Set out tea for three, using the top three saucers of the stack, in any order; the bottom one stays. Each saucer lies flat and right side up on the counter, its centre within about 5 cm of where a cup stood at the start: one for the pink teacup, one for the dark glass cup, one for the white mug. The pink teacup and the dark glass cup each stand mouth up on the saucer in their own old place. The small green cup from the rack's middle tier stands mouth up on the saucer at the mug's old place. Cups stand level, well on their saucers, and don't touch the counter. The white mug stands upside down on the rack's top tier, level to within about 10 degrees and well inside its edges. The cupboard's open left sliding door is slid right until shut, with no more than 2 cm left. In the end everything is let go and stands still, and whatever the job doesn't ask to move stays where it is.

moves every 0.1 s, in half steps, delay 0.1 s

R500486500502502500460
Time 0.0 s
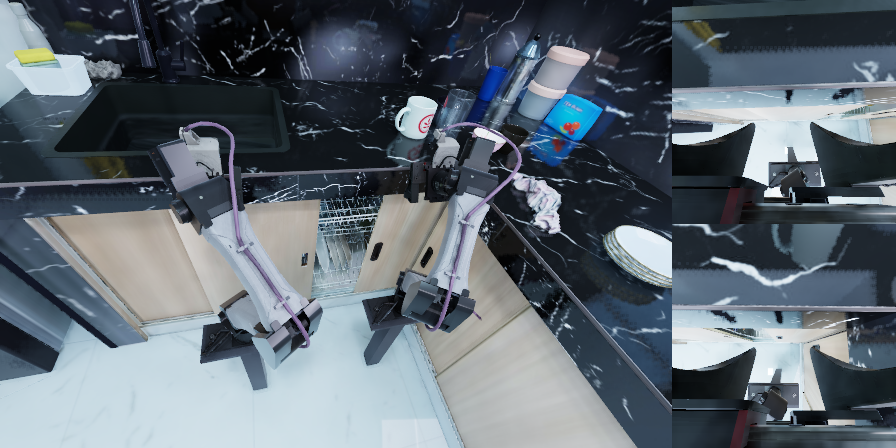C546 R570619401480554582597499524087 L437616372483552584598501519087

R500470500504506502460
R499432506510514501464
R497394512518520502486
R495374531522530504492
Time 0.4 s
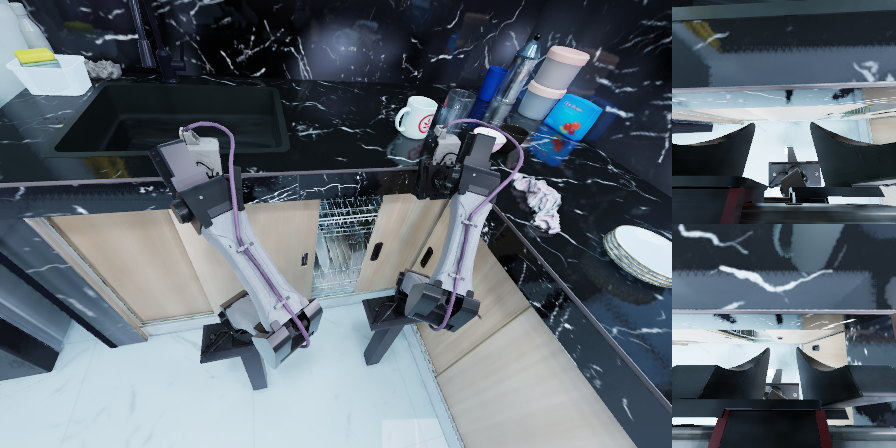C546 R569614401481552583597498523038 L437616372483552584598501519087

R498374544525540506500
R503384570523548506500
R510394589523556506500
R514406605524558504500
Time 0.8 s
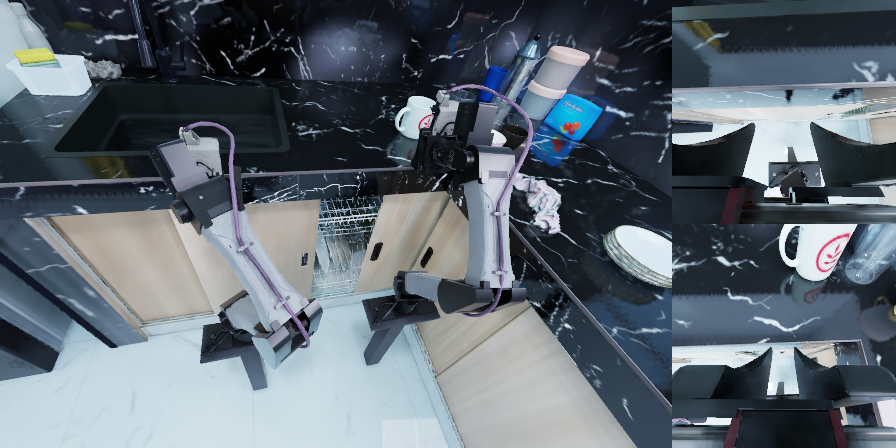C546 R563595408486542590599497516034 L437616372483552584598501519087

R510412612524556504500
R511422595522550502500
R508428582522542502500
R507438572520536502500
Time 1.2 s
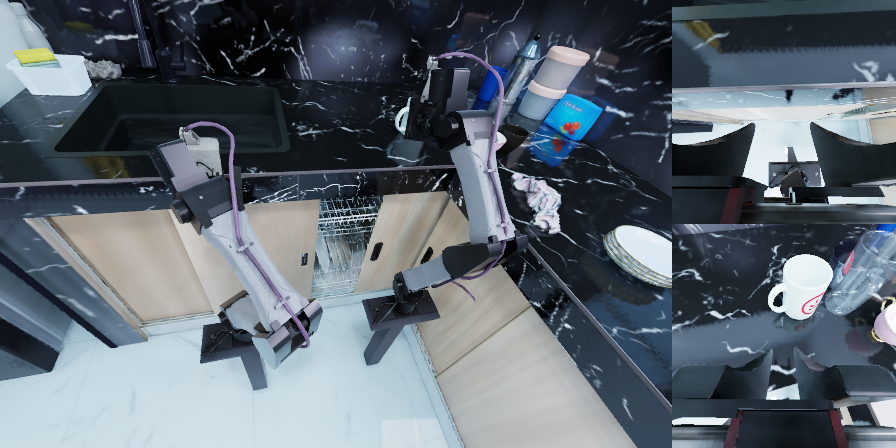C546 R560586427506535593600495496034 L437616372483552584598501519087

R510442541520526502500
R507446535518522502500
R503450536516518503500
R498452540516516503500
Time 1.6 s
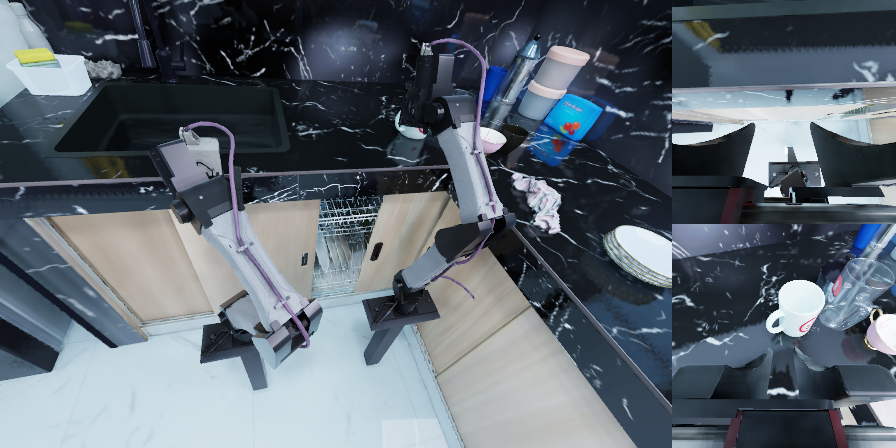C546 R559581436517530594599495484034 L437616372483552584598501519087

R497462536514514503500
R497464528512512503500
R500464520512512503500
R499464516512510503500
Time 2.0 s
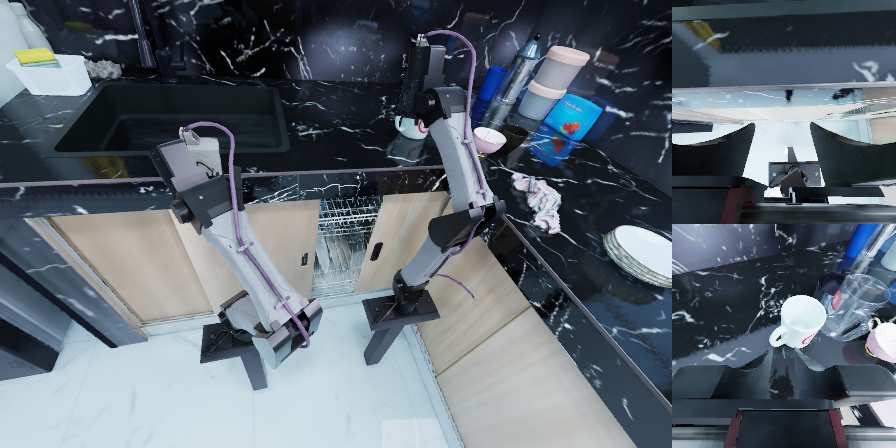C546 R558578442522527594598495479034 L437616372483552584598501519087

R499468514510508503500
R499468516510508503500
R497470516510508503500
R497474514510508503500
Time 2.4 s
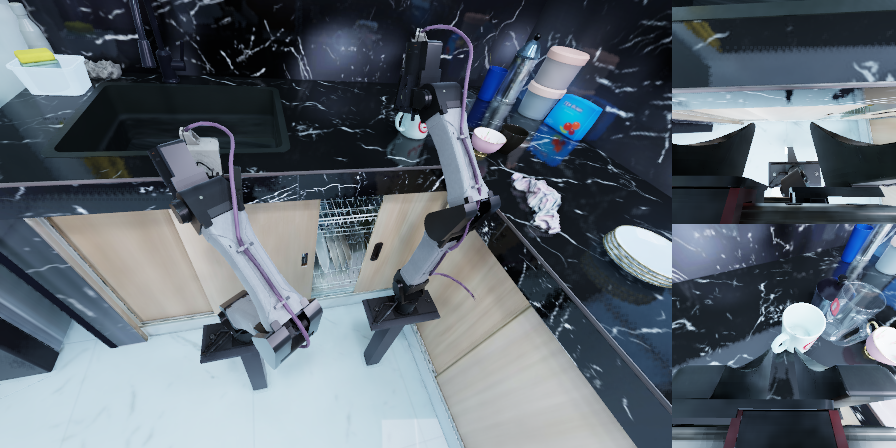C546 R557576445525525594597495476034 L437616372483552584598501519087

R499476508510506503500
R500476504508504503500
R502476502508504503500
R502478500508504503500
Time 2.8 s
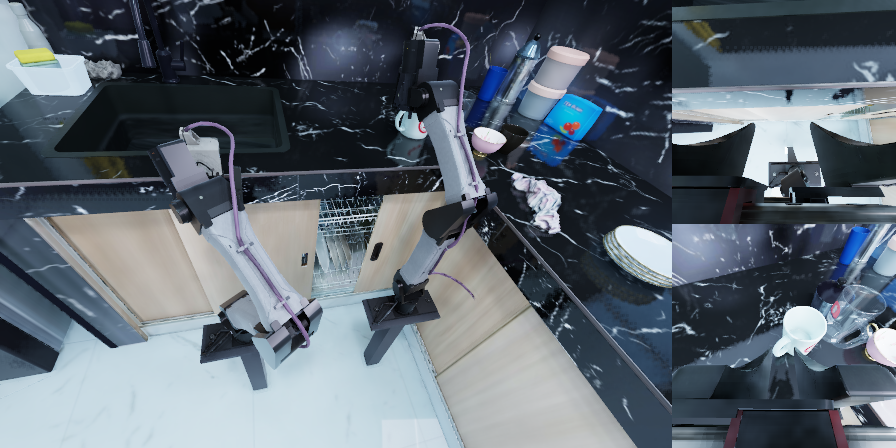C546 R557575447526524594597495475034 L437616372483552584598501519087

R500482500506504503500
R500482500506502503500
R500484502506502503500
R500490502
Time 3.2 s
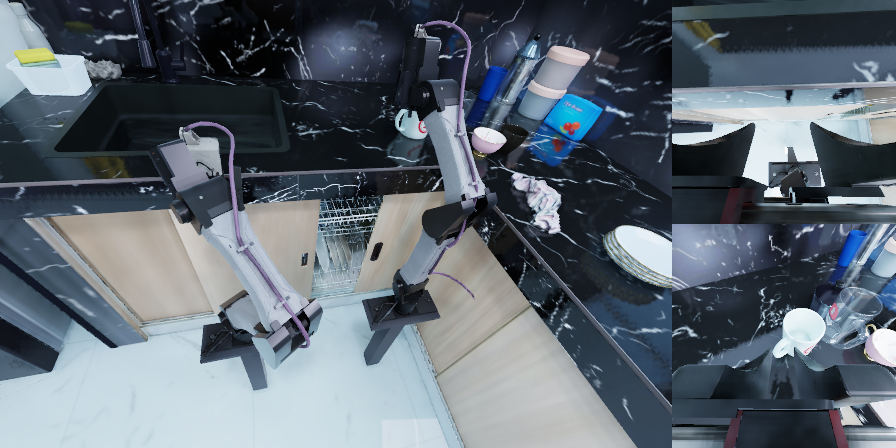C546 R557574447527522594596496474034 L437616372483552584598501519087

R500494502
hold
hold
hold
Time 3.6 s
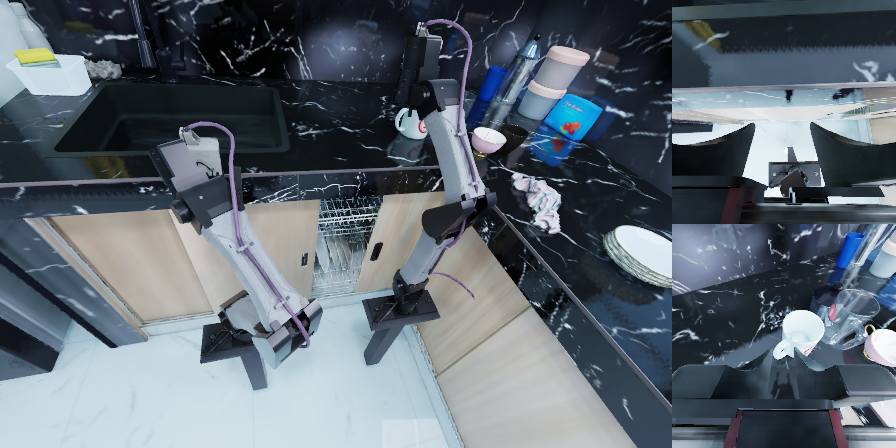C546 R557573447527521594596497473034 L437616372483552584598501519087

R503502512498500500500
R506506524494500501500
R517516549488500503500
R524528568482498504500
R515526555486496503500
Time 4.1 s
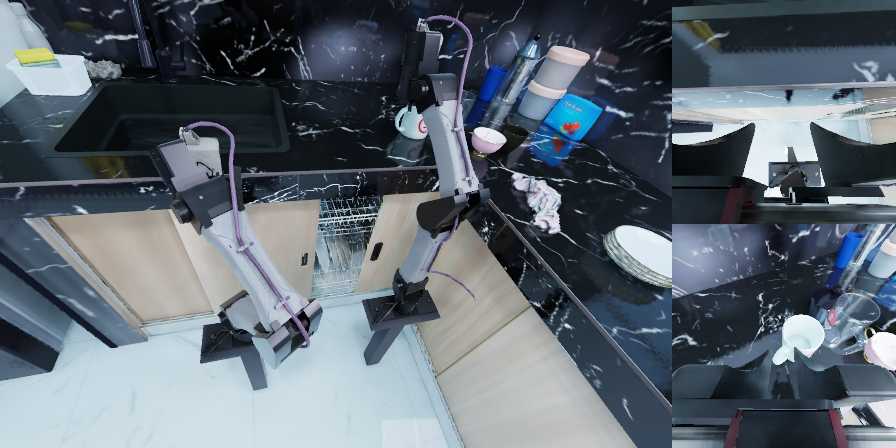C546 R559572451530523593595497470034 L437616372483552584598501519087

R507530550488492505500
R508528545490492505500
R514528545492494505500
R510538545490494503500
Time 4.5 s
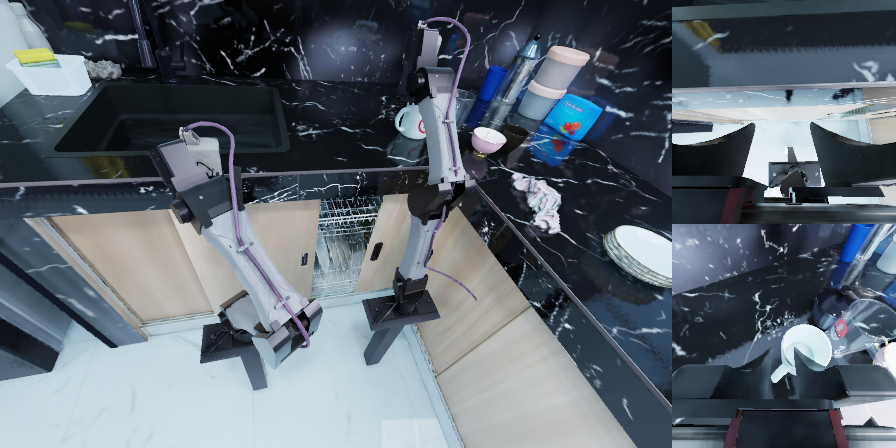C546 R562576460529528591595497470034 L437616372483552584598501519087

R505536534490492503500
R504526526494494503500
R501516514494494503500
R499518510494494501500
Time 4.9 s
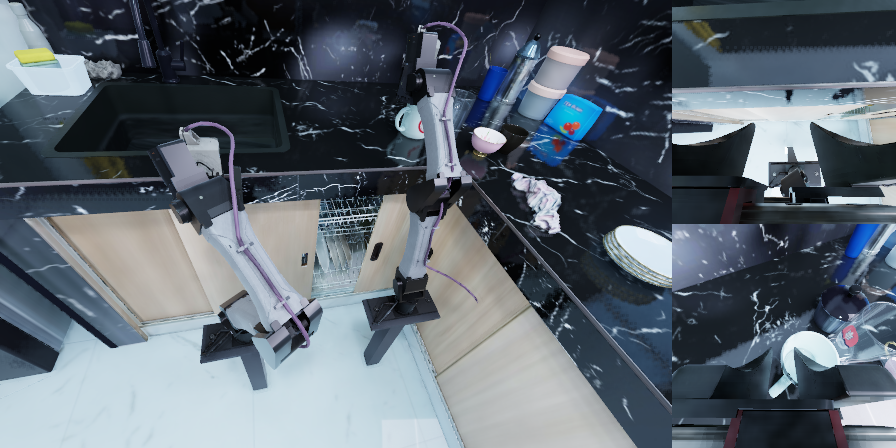C546 R563579465528530591596498471034 L437616372483552584598501519087

R501518508494496501500
R504516504494496501500
R504516504494498501466
R504516504494498501466
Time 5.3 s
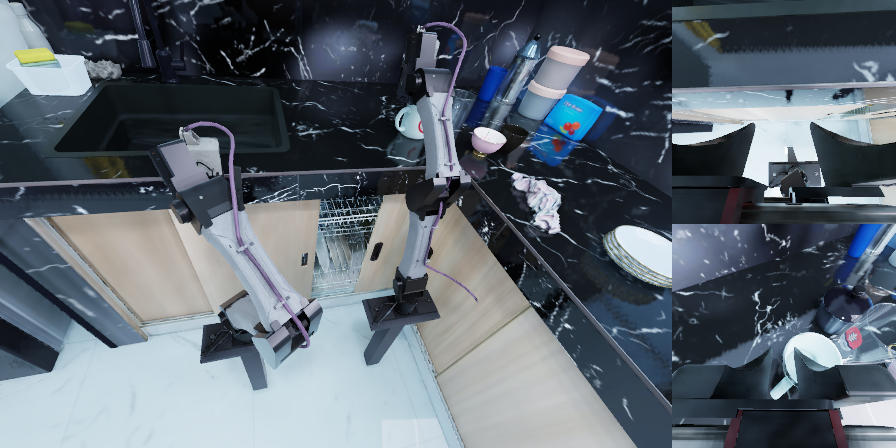C546 R563580466527531591596498472025 L437616372483552584598501519087

R500516504494496501485
R496516504494496501490
R496516502494496499490
R496516502494496499489
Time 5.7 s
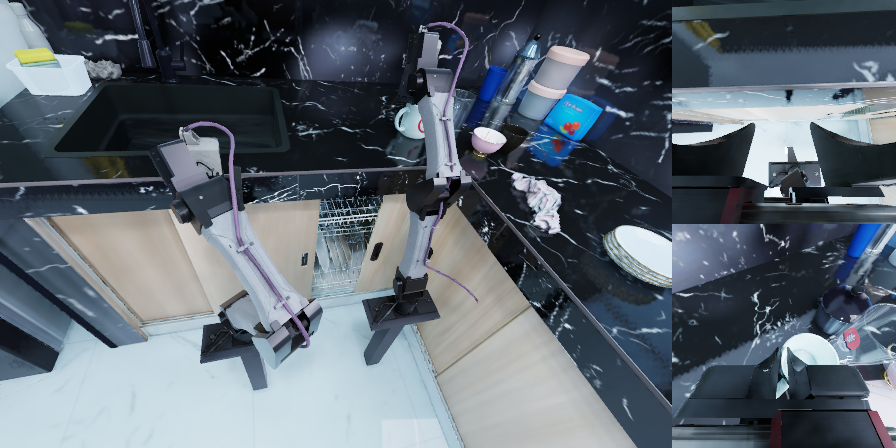C546 R563580466527531591596499472011 L437616372483552584598501519087

R496506500496498498490
R496498498500498498490
R493478493506498495490
R493460487510498495490
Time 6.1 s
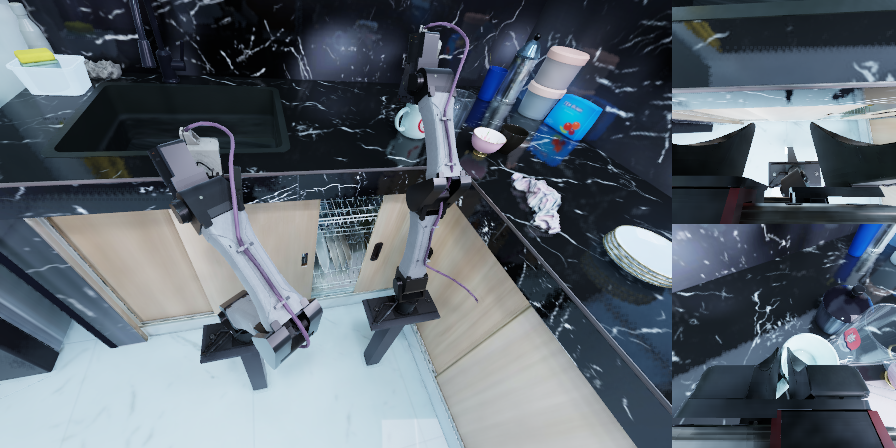C546 R563580466527531591596499472011 L437616372483552584598501519087

R495452484511500493490
R496444482515500493490
R498444482518500494490
R502446482518502496490
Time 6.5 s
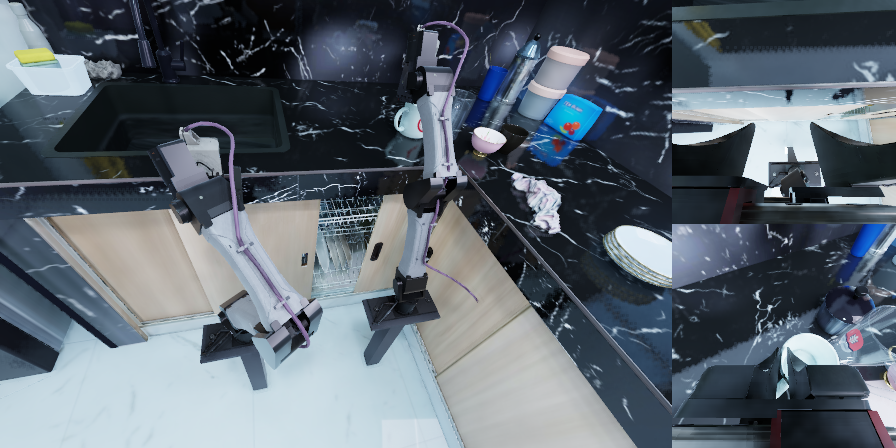C546 R562580466525532591597497474011 L437616372483552584598501519087

R506446481516504497490
R506446481516504497490
R506446481518504496490
R506446481518504496490
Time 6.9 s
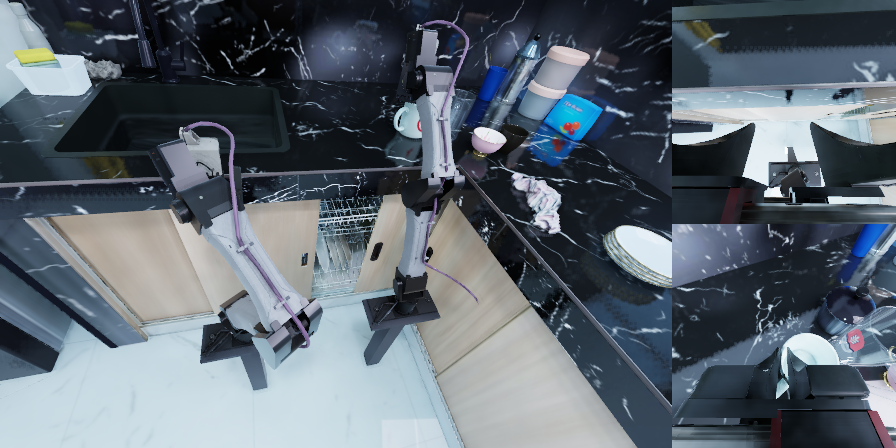C546 R562579466525532591597497475011 L437616372483552584598501519087

R508452479516504497490
R514462475512504497490
R514466475510504499490
R512478477
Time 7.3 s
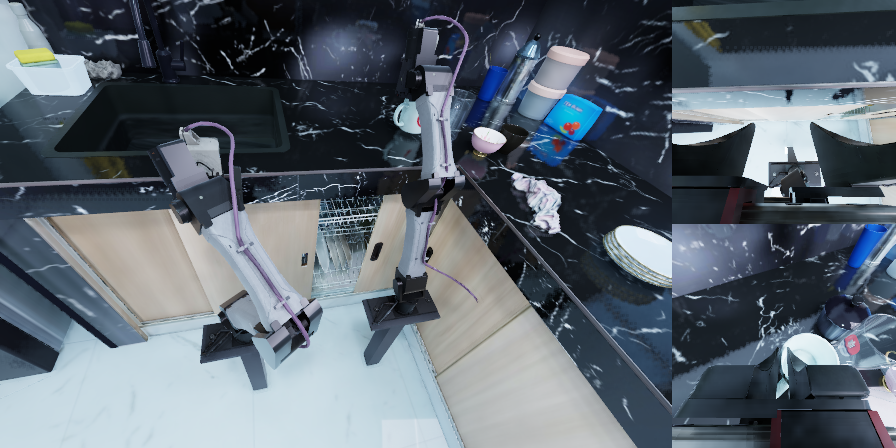C546 R562575466526526593597497474011 L437616372483552584598501519087

R505494489
R498506504
R495510509
R495508509
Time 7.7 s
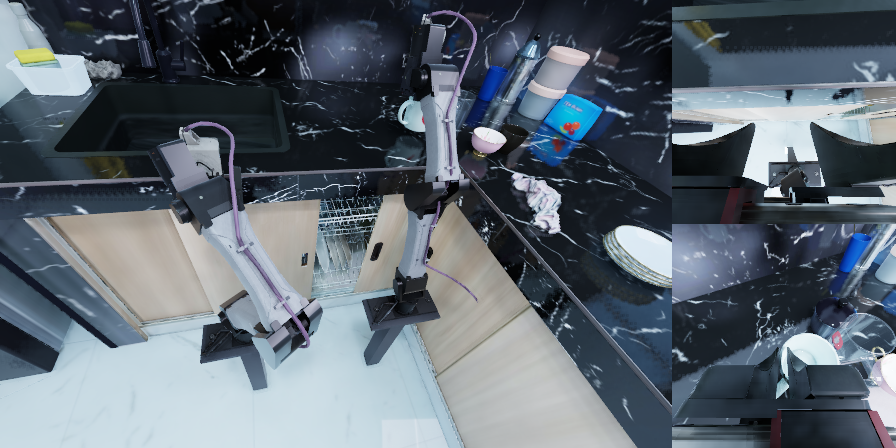C546 R563572462527524593596497472011 L437616372483552584598501519087

R493508513
R493510513
R493510513
R495510513
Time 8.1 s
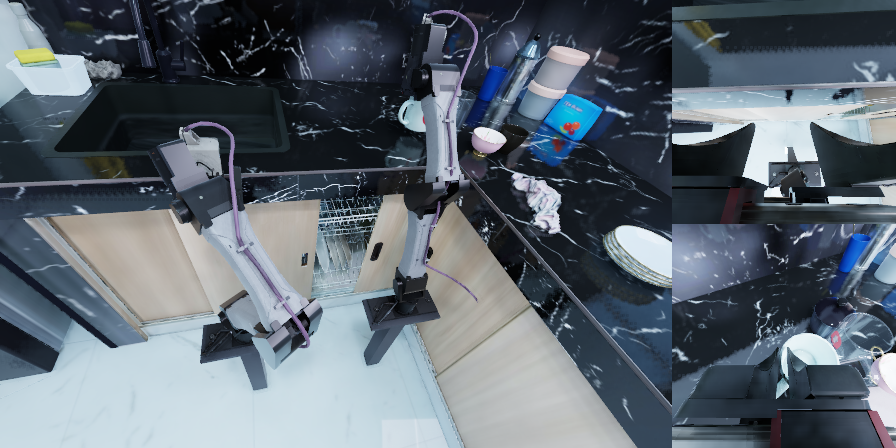C546 R563572462527524593596497472011 L437616372483552584598501519087

R495506509
hold
hold
R498496498
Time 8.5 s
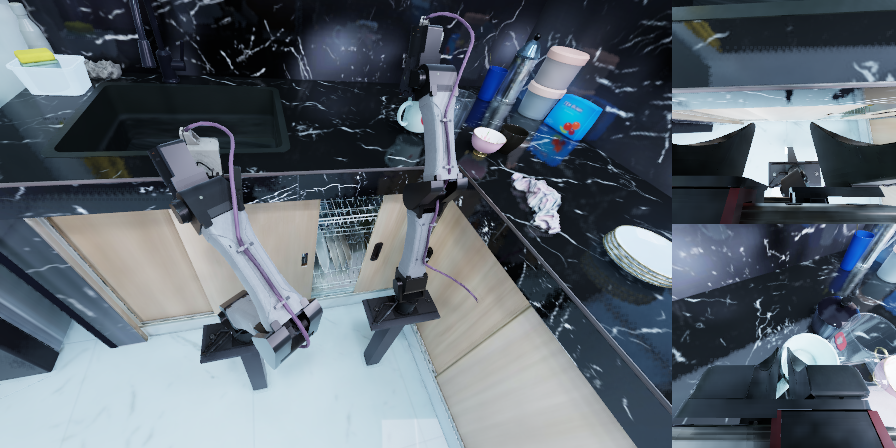C546 R563573464527525593596496473011 L437616372483552584598501519087

hold
hold
hold
hold
hold
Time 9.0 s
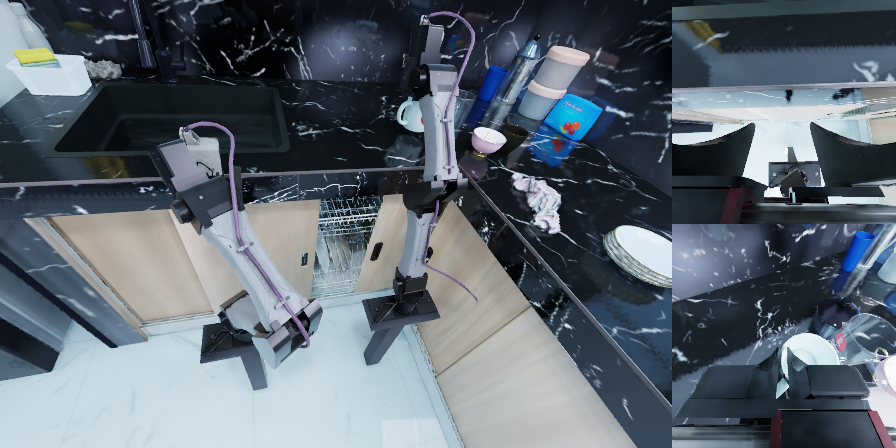C546 R563573464527525593596497473011 L437616372483552584598501519087

hold
R500498496504502504490 L508490501504500496460
R497496494509502507490 L514482503507500491460
R496494478515504513490 L533458507514500481471
R498484460522506518490 L551434511523502472492
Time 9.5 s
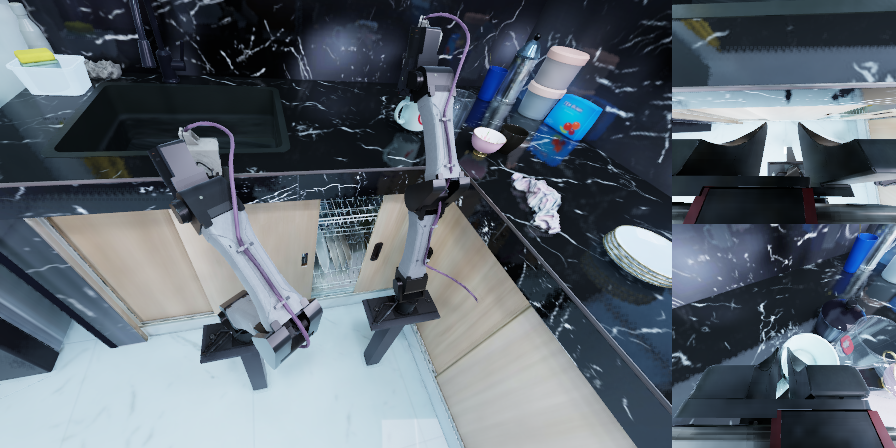C546 R561574466526522594596500473011 L438616372484552584598499520046

R506476453520506516490 L545438512522502476495
R511472449524508518490 L551440513521502470500
R512476455528510521490 L558436515521504464500
R508490461520508518490 L551438513519504468500
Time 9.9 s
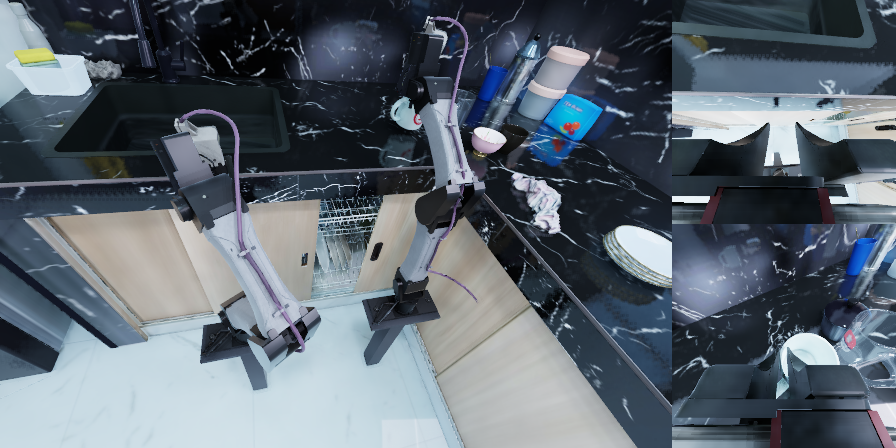C546 R559570463524511596596513474011 L444608373490545589597487518040

R506496459520508518490 L552436517519504464500
R506492461526508522490 L556436523518504458500
R507494463520506520490 L546442522517502464500
R510492459522506520490 L546444522514500460500
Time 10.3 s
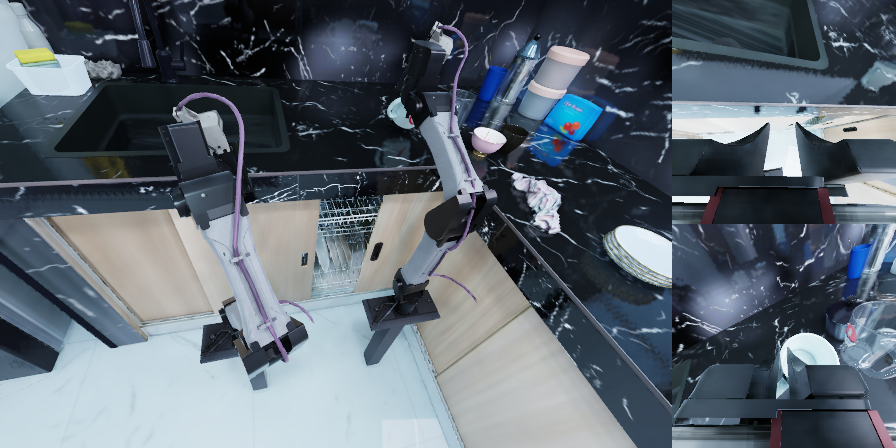C546 R558568459525501597594526476011 L453599376501536593595470511040

R508486459526506524490 L549440526512500457500
R507492463522506520490 L538446523509498463500
R506494461522504522490 L539448527506496461500
R507496463526504524490 L545446532508498459500
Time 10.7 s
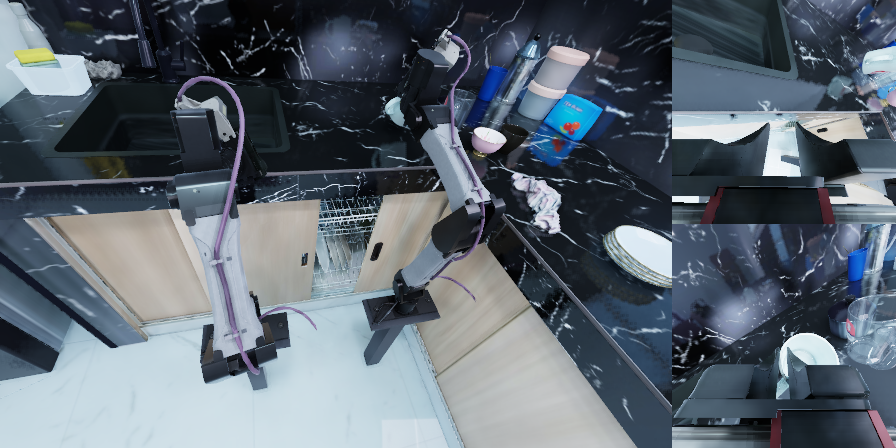C546 R557566456526491596591537479011 L462593378512530595589455504040

R507500465522502520490 L537450531507496463500
R507498463522500520490 L539452531502496462500
R505496463524498522490 L544448536502498460500
R503498468522498520490 L541450534505498463500
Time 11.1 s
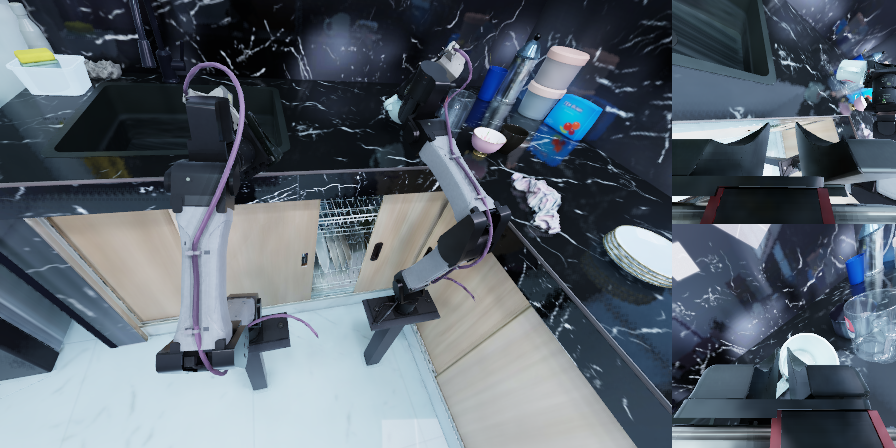C546 R557563452530478593585550484011 L471586383522525594579438498040

R501498466524496520490 L544454536501500464500
R501498466526496522490 L550454538500502462500
R499502470522494518490 L548452536501502464500
R499502470522494518490 L552458537497504464500
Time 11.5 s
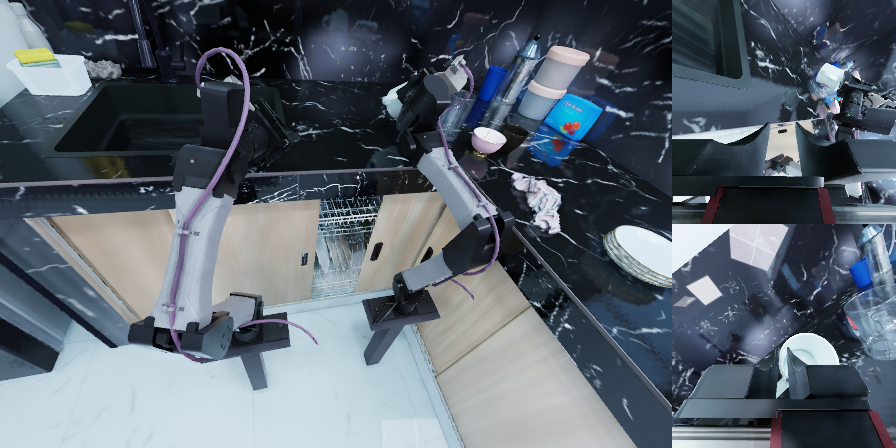C546 R557561448531467589580560494011 L480580389531520593567426494040

R497500468524492518490 L558454541496506462500
R495500470524490518490 L558454539499506464500
R495500470524490516490 L560458541497506464500
R495498470526488516490 L562458540495508464500
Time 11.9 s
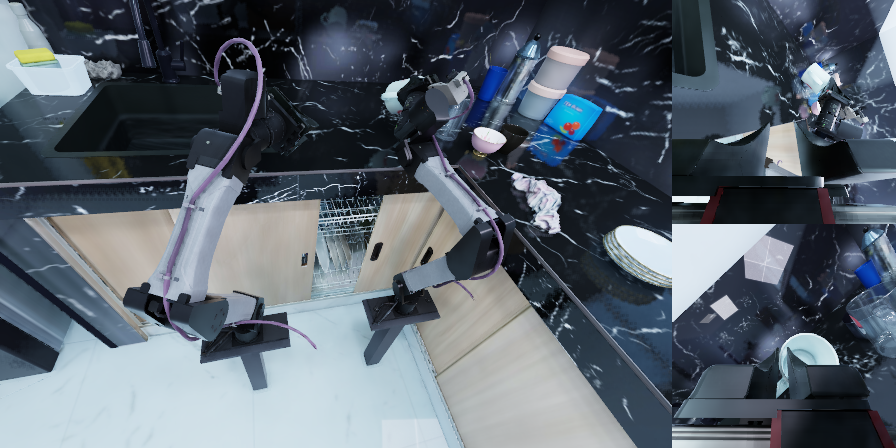C546 R556559444533458584574567504011 L491576396539517590553416492040

R491500471526488516490 L564456540495508464500
R491500471525486514490 L566458542493510467500
R489500471523484512490 L571464546491510467500
R489498471525484512490 L570454542493512467500
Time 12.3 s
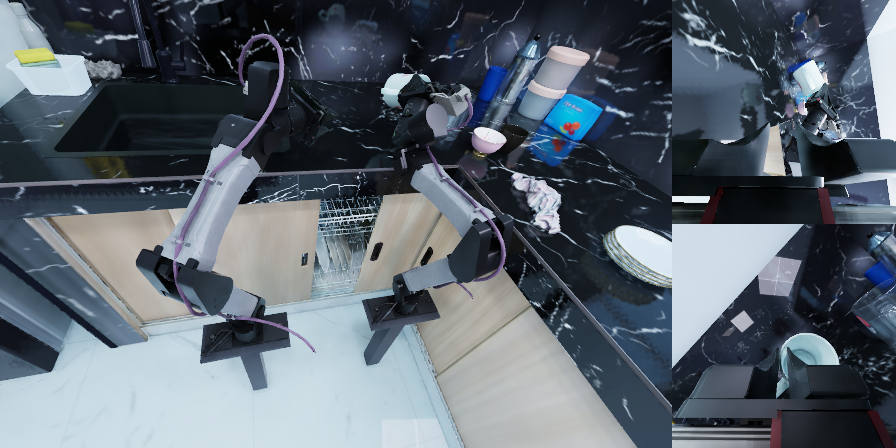C546 R556557440535448578568572517011 L502573404547515587540408495040

R488498477519484506490 L546462524496508474500
R486498477518484504490 L549466526494508474500
R484500477520482504490 L559462529493512472500
R479496474524480504490 L572458538493516470500
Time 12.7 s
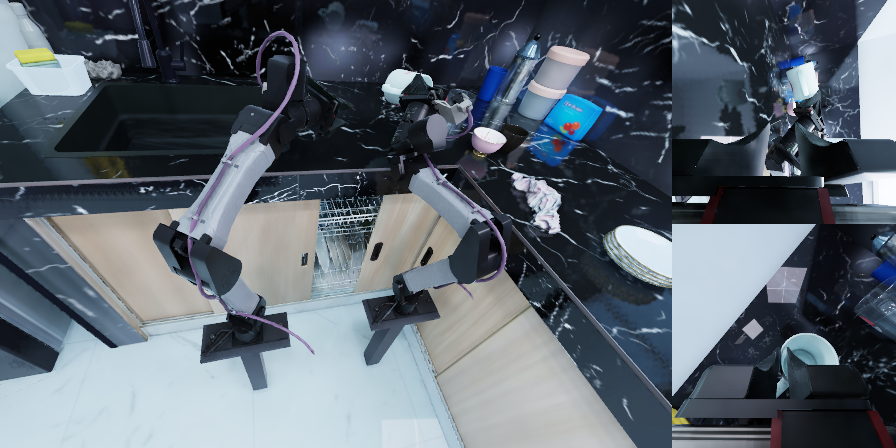C546 R556556438537444574563574525011 L510571410552514585530405498040

R478498482518480500490 L555474529494512476500
R477500486514482497490 L550476523492512479500
R479502488512484497490 L548468518494512478500
R481502488512484497490 L548464518496512480500
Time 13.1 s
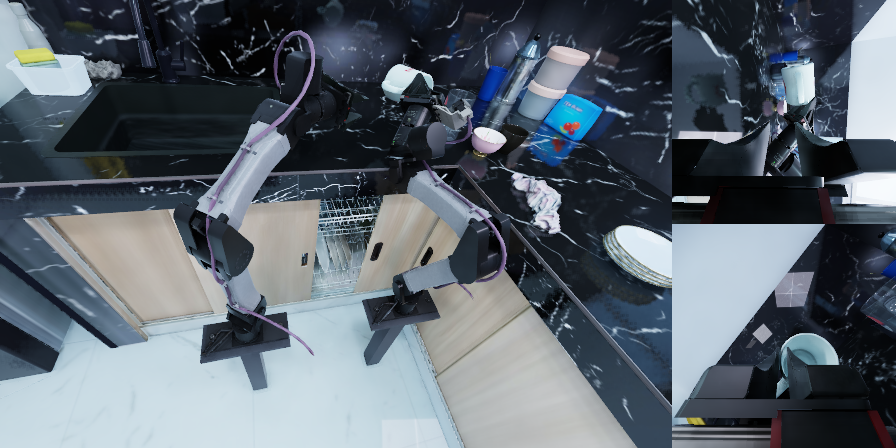C546 R556554435537438570559574534011 L520569417558511581518402501040

R481502492510486495490 L544474518496512482500
R479504492508486495490 L538478515497510484500
R481502492508486495490 L529478509497508486500
R481504494506488495490 L526476504499508488500
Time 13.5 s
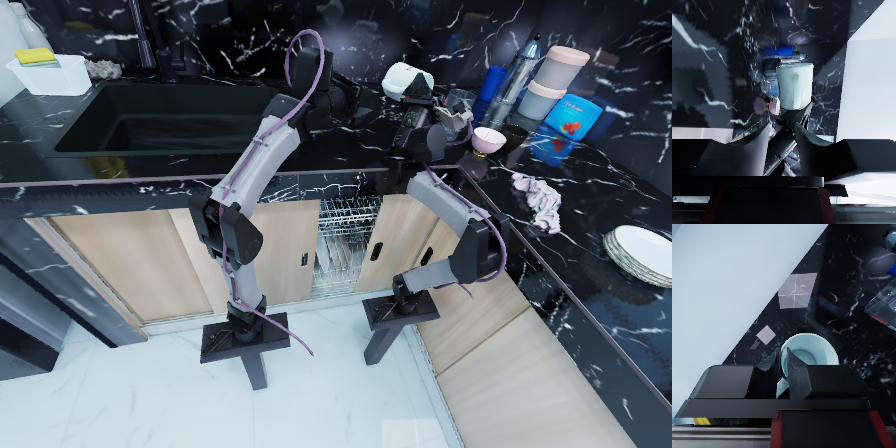C546 R556554434537437568557573537011 L526567421561510578511401504040

R481506494505488493490 L522474504501508490500
R481506494505488493490 L522478504501508490500
R482506496505488493490 L523480506499508490500
R486502495506490495490 L525482506499508490500
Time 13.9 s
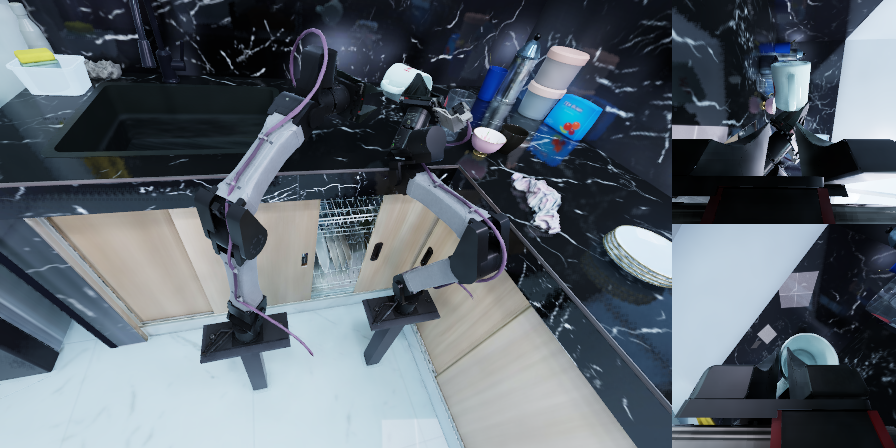C546 R555555434535436569557573538011 L529566422563509577508400505040

R493496493506494497490 L520482502499506492500
R499494492 L514484499501504494500
R501496494 L510484497502504496500
R504500498 L508484497
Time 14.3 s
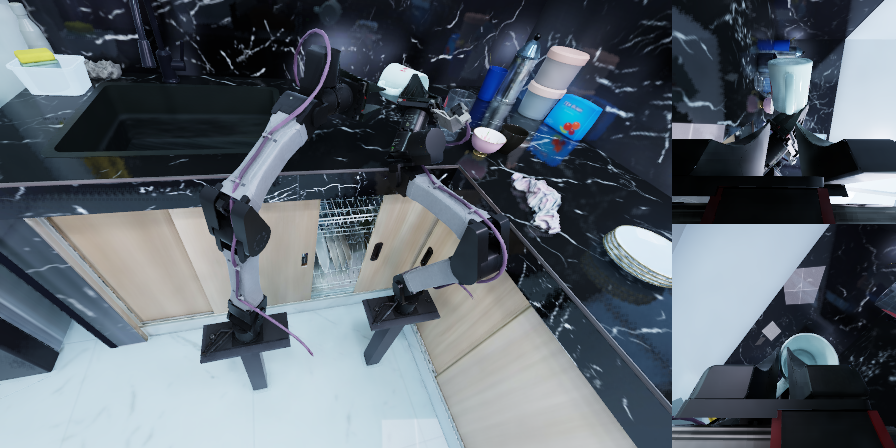C546 R553554434531434569557571542011 L531566423565509576506400506040

R502502502 L508484497
R502504504 L508490497
R502504504 L508496497
R502504504 L506498499
